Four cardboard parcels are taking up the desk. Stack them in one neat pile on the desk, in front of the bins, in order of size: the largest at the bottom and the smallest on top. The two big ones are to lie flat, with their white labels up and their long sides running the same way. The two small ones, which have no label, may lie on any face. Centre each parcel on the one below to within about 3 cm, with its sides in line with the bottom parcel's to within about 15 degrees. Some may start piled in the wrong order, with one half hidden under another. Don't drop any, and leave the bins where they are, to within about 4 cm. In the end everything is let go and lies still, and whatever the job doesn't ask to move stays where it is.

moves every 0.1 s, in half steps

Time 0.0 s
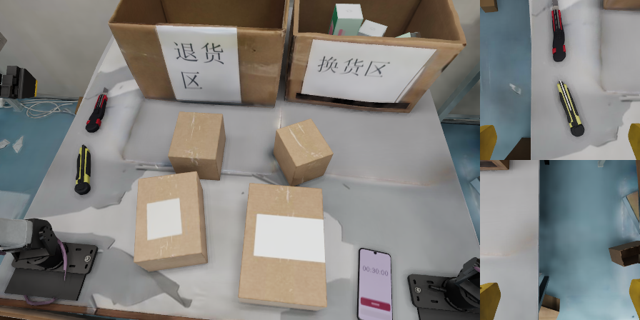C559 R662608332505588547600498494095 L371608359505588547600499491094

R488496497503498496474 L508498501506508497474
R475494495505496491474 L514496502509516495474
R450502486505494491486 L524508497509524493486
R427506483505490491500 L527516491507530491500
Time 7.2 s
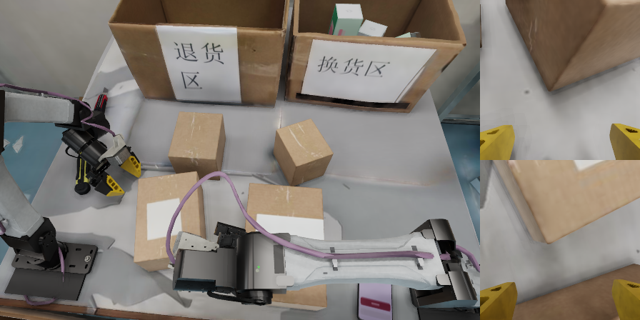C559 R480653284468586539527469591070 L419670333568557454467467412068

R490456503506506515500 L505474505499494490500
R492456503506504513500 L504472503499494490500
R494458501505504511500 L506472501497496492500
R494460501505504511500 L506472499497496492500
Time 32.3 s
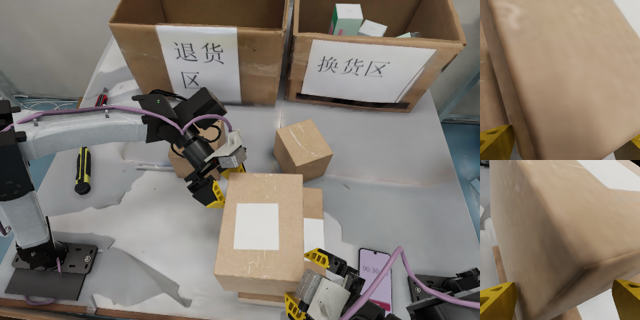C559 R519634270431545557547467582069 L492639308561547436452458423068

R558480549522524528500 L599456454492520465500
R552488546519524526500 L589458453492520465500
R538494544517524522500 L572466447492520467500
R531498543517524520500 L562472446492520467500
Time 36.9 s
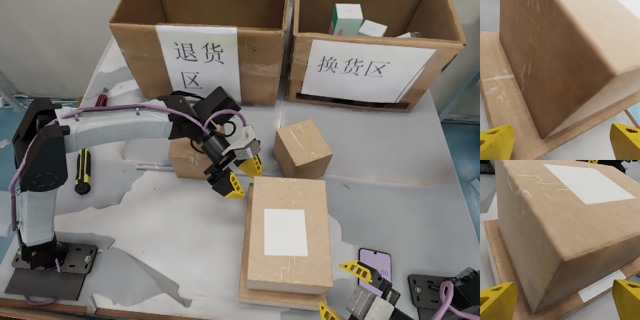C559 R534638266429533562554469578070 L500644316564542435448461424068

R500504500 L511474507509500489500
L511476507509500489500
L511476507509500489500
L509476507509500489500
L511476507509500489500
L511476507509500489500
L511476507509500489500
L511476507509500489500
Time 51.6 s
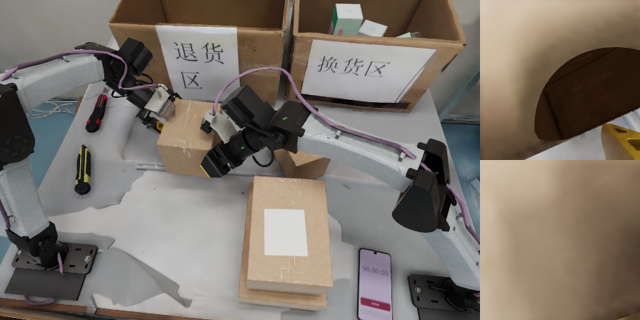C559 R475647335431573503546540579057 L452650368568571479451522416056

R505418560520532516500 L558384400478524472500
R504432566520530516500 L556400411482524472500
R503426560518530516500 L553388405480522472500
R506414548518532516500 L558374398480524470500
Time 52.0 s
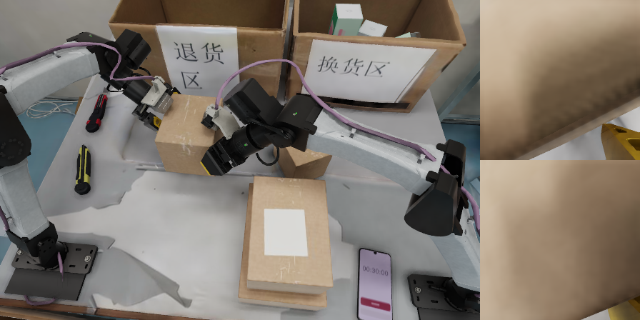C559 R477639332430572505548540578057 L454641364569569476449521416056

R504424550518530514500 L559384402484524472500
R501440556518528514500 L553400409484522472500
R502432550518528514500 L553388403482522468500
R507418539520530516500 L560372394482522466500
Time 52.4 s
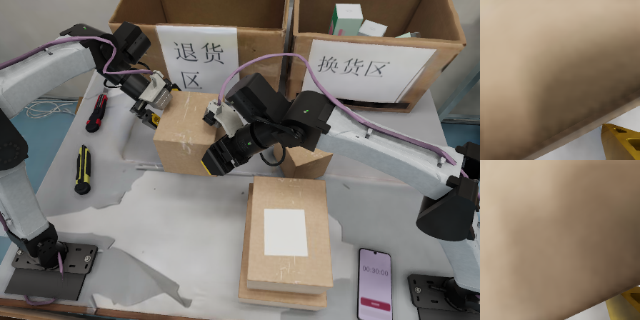C559 R479632329430571507549540577057 L456634359569568473448520417056

R505424542520530516500 L560378400484522466500
R500438550520528516500 L555390409486522465500
R499432544520528518500 L555384403483522464500
R502420532523528521500 L566376395485524462500
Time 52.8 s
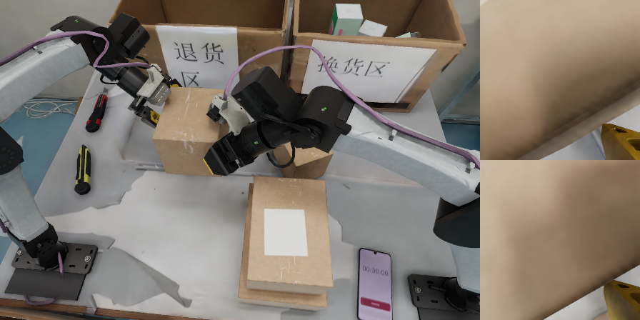C559 R481624325430571511551540576057 L458627355570565472448520417056

R498430536523528521500 L564384399487524463500
R491440545521524522500 L555392409487522463500
R487424542523526527500 L557382406489524461500
R493414527526528531500 L570374397491526457500
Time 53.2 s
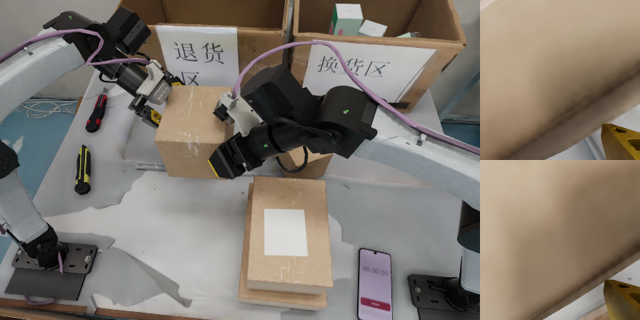C559 R485617320429569514553539575057 L461620349572563470447521418056

R491424527524526529500 L569384401491526459500
R481434541524524529500 L556396413491524461500
R481420539524526533500 L558386412493524459500
R491422527526528535500 L571396405491526459500
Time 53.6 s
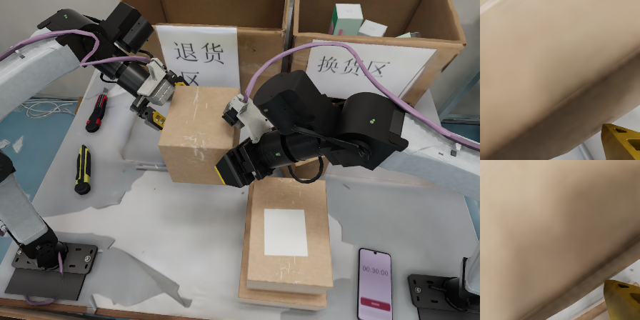C559 R489612314429568518555538574057 L466614343573560467446522419056

R489428529526526533500 L567400407491526459500
R492422521526526535500 L568402399491526459500
R495424523527526539500 L569412403491524461500
R504428514527528539500 L576426398489526463500
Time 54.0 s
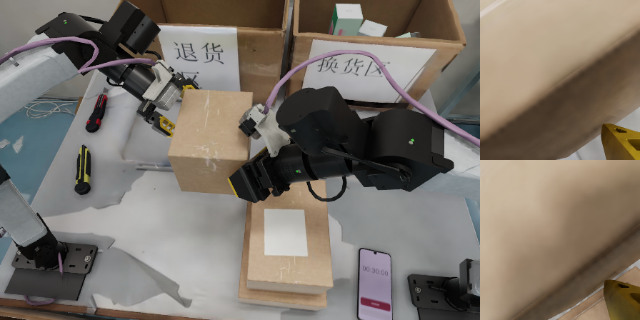C559 R494608307427565522556537574057 L472609336575556466445524420056

R511430509525530539500 L584432397492524465500
R513428510527532541500 L585436405494522465500
R518428512527534543500 L585434405496522464500
R519426510528534545500 L585434407498520464500
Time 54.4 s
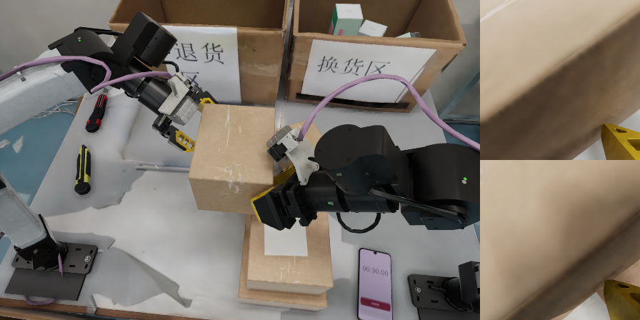C559 R503607297426562527557536574057 L481608326576552461443524422056

R523428509528536545500 L590448410496520466500
R526430511528538545500 L594462414494518468500
R510428529525538543500 L580468430497516472500
R513430527523538543500 L582478432497516474500
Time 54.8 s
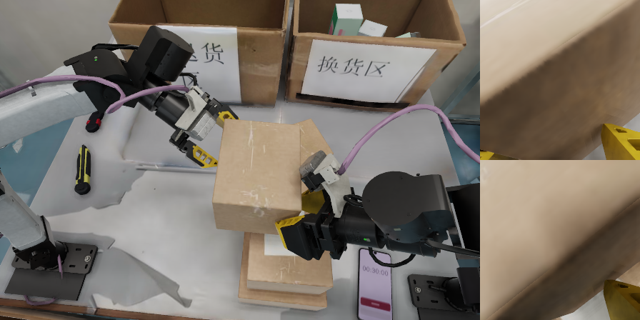C559 R513607288423555533557534575057 L491606317578545456442525423056

R521436522523540543500 L590490429497516474500
R517440524521538540500 L587496433499516476500
R522446517519536540500 L588500427499516476500
R524448515519538542500 L585500423499516476500
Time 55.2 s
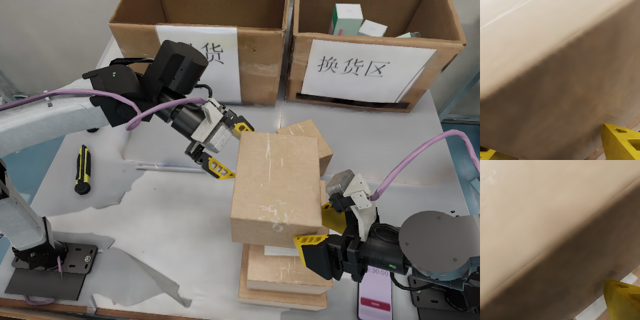C559 R520608282422549539558533575057 L498608311578542453441525424056

R527458507519536542500 L585506417499516476500
R527462505517534540500 L581510418499516476500
R516466516515532538500 L568512429501514476500
R511468523511532537500 L561512438501514478500
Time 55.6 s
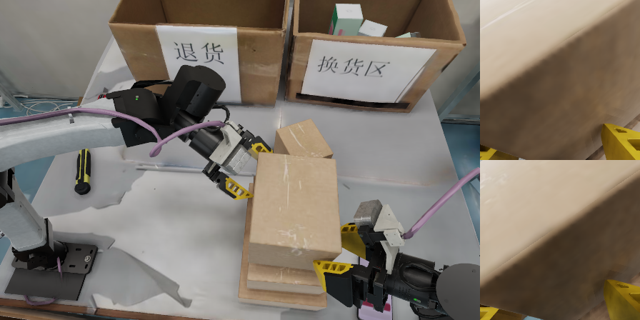C559 R526612275419542542556532576057 L505613304577539450439525425056

R503470528508530533500 L552512445503514477500
R500470530508528531500 L546510448503514477500
R494470533506526530500 L538510451504512479500
R492474535505526528500 L534510451504512481500
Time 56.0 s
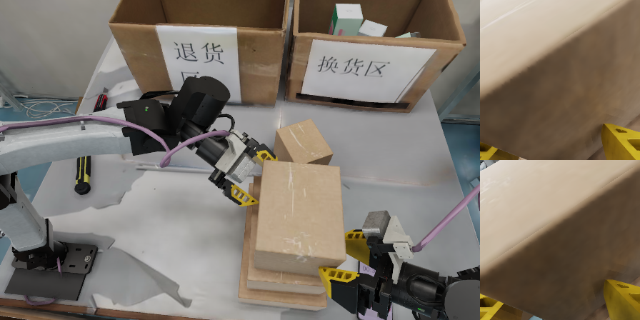C559 R528615274418538543556531577057 L507616302578536449439526425056

R488480536503524524500 L529514454504512483500
R486484538501524522500 L527520456505510487500
R486492532498522518500 L524528467505506491500
R487500528498520514500 L523538477506502497500
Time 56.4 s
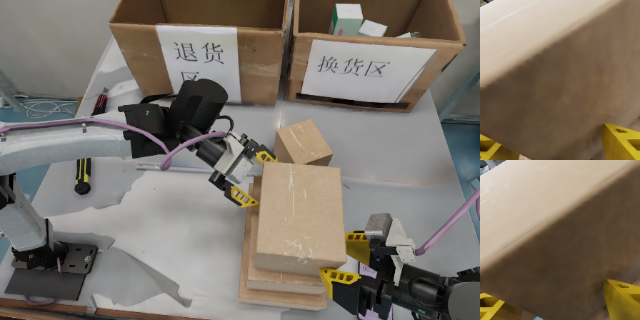C559 R528615273417536544555531578057 L507616302579534449440528425056

R485508522499516506500 L519530492506498499500
R484518516498510500500 L513522505508496501500
R493512511498512498500 L504514516508494503500
R503508506498512496500 L495508527509494505500
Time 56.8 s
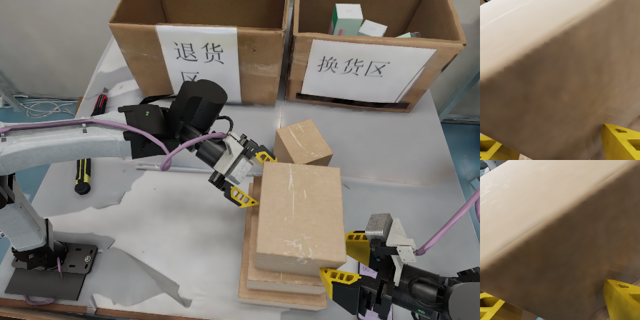C559 R528615273417535544555533577057 L506617302579534449439528425056

R513504492499512494500 L485500538507494505500
R522500485503512490500 L481488541506494503500
R524496483505512491500 L483472540506496497500
R515492492505510495500 L491462529507498491500
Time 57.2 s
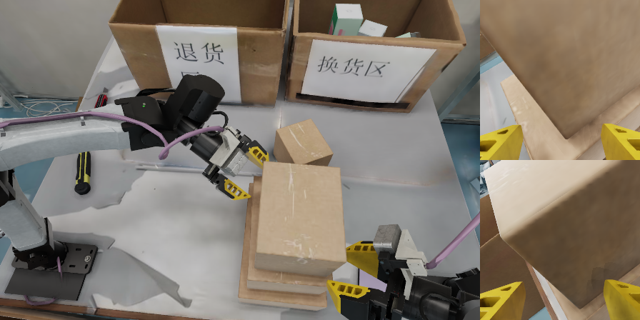C559 R531615268418538543555532577057 L503620308577540451440523423056

R508494501504510498500 L500456520508498487500
R501476506501510508500 L506444515513498478500
R497458504496510517500 L510432517517498472500
R497460506496510517500 L512434517515498472500
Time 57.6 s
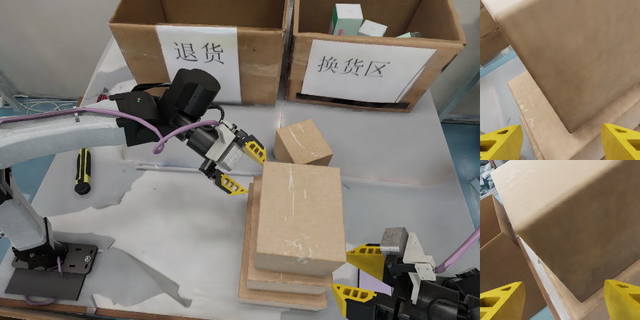C559 R532614268418537543555532577057 L502618309578539451440524424056

R495468507497510512500 L514444514513500476500
R493480509499510508500 L514456512512500480500
R493486507500510504500 L513462510512498482500
R493488507500510504500 L513466510510498485500
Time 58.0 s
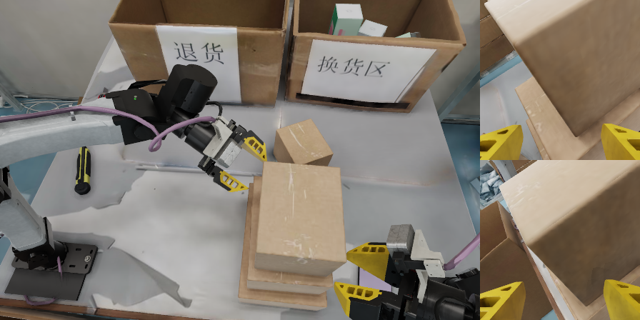C559 R532611268416534543554536576057 L502615309579536451441528424056

R493490507500510504500 L513466510510498485500
R493492507502510502500 L513466510510498485500
R493494507502508502500 L513466510510498485500
R493494507502508502500 L513466510510498485500
R493494507502508502500 L513466510510498485500
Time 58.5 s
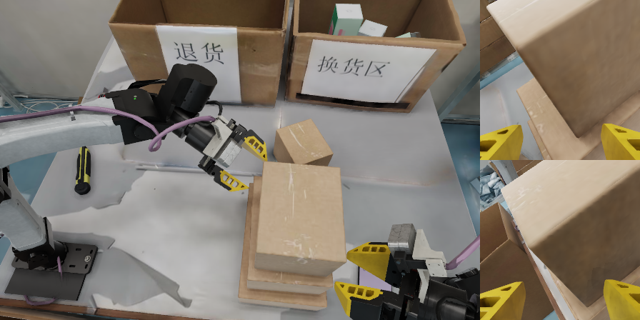C559 R532611268416534543554537576057 L502614309580536452441529425056

R493494507502508502500 L511470511508498487500
R493494507502508502500 L507480509507498491500
R493494507502508502500 L505490507503498496500
R493496507502508502500 L503496506
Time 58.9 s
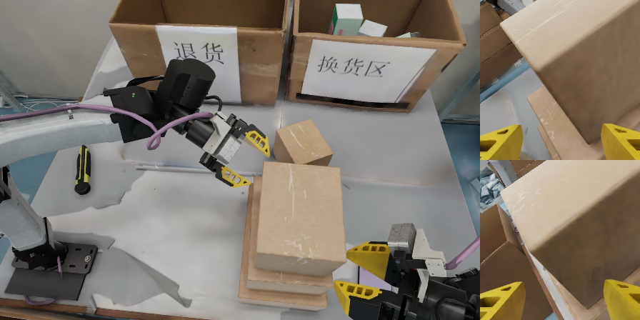C559 R531610268417533544555536575057 L503611310581533452443534425056

R495496505500506502500 L503498506
R498498504 L502498504
L502498504
L500500504
L500500504
L500500504
L500500504
L500500504
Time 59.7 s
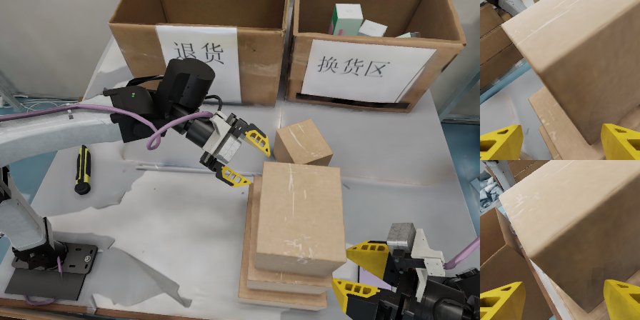C559 R531610268417533546556537574057 L503611310582533452443534426056

hold
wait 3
R511516489505496491525 L497506506498496502525
R523532477510490483525 L493512509495494505525
R532542480513484478514 L490520513491492509514
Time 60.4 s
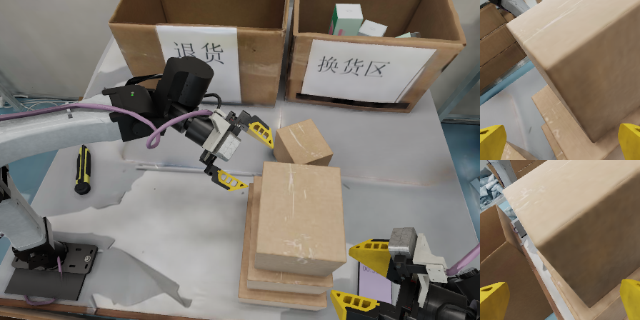C559 R531610267417533545555536575081 L503611311582533453444535425080

R537550489517480476500 L488530514487492512500
R538554501519478475500 L488538514484492514500
R536560500519474472500 L485540512482490516500
R543568507520464469500 L480544521478488519500
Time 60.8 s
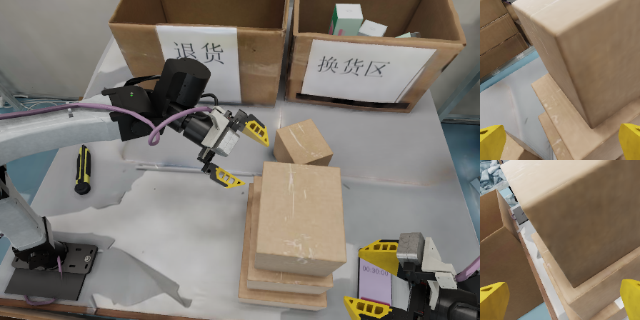C559 R537614266416536539550527582081 L501614314583534456446528420081

R554574516524454469500 L475546529474484521500
R556574527523450471500 L474550537472482522500
R548568528521448475500 L476554537472480522500
R529560525519450477500 L484560532474482521500
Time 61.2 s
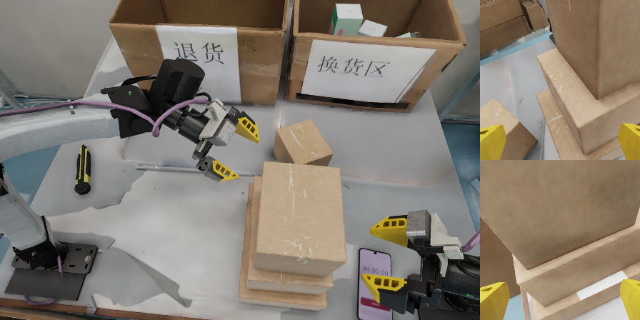C559 R546619277414539533541517590081 L498620321584537460452514413081

R518558518518450480500 L488564530475482523500
R512554515516450484500 L494572533477480525500
R510546515515450490500 L496588537477478527500
R508540517515450494500 L498594534475480527500
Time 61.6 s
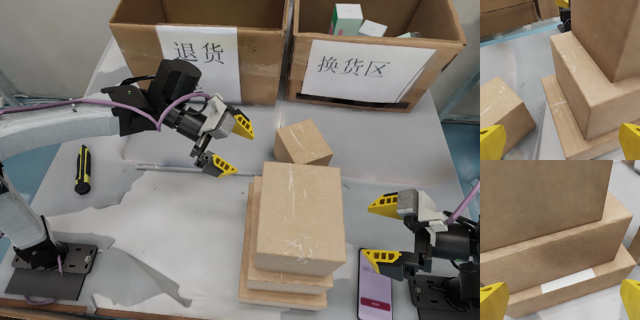C559 R550625288414543528534507594081 L496624326585539465460505408081

R506534517516448496500 L498594532473480527500
R509526523522448499500 L498590531473480525500
R510522529524448501500 L496582531473478525500
R503516506519454504500 L498570520476484521500
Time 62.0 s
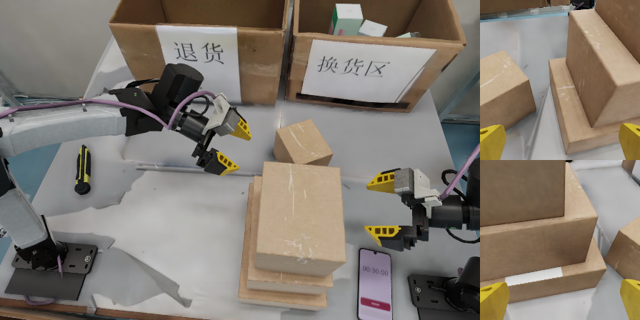C559 R554629300414544524526497597081 L496630331585543470469494405081

R505516505518456502500 L500570520476484521500
R510516513520458502500 L503572522476482521500
R515516524516468502500 L503572522478484519500
R516520530516468500500 L507568525478482519500
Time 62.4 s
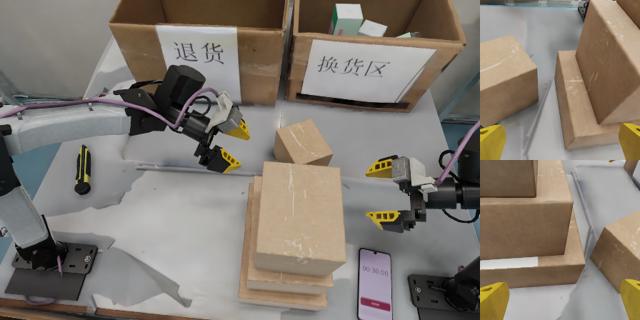C559 R557632307413545520518491598081 L496634334585545472476486404081

R516518528516466500500 L511562527478480517500
R515516522514468502500 L513556523482482514500
R518522528514470500500 L515554524482482514500
R516526528514468500500 L517554526480480515500
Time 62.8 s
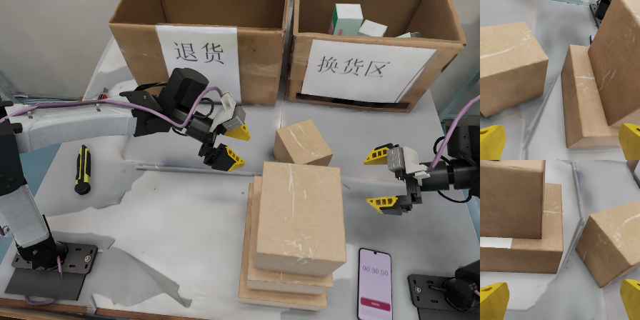C559 R561638318414548516508483598081 L497638337585548477486478404081

R513514523515470504500 L517552524482482514500
R514518529515472504500 L521556520480480517500
R514524531515470504500 L522558515480480517500
R512522529513472505500 L522558511480482517500
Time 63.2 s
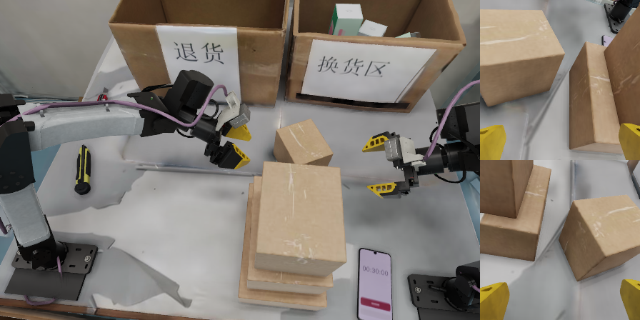C559 R564642327414550513501476597081 L499642340584550480495471404081

R510526533512472503500 L523562507480480517500
R508528533513472505500 L525564507478480519500
R507528537513472505500 L527564505478480519500
R505536540510474503500 L527568505478478519500
